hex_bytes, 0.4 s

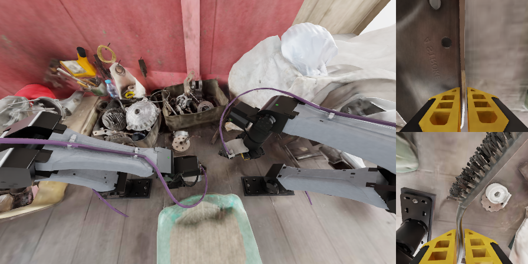R 183 457 189, -2 100 -4, -27 4 96, 5. L -85 565 122, 6 99 10, 6 9 -99, 4. Camera 618, -1 84 54, 100 1 0

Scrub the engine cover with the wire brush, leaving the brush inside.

8027FE7FC80D8067F1FFF8077FA7DC805812800B8A
